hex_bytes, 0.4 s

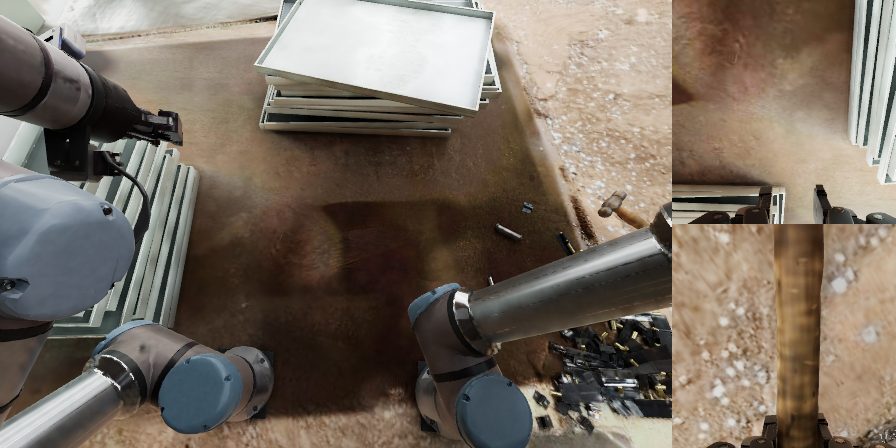R 785 685 282, -19 96 21, -77 -1 -64, 28. L -288 349 318, -1 89 45, -100 -3 4, 31. Camera 750, -3 91 42, 100 3 0

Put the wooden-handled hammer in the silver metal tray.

2428426E88798039D1FFE800800800800800800A38
